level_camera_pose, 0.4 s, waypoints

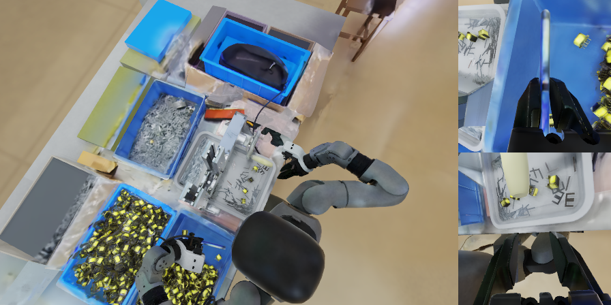R 185 749 131, -63 75 -22, 45 57 68, 34. L -95 762 -97, 57 81 13, -25 32 -91, 10. Camera 853, 0 96 27, 100 0 0
R546687283437575478545557568034 L476690226557581513475532409010

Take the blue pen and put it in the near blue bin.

R550690289442581489553548570035 L477697226558581510474530408000
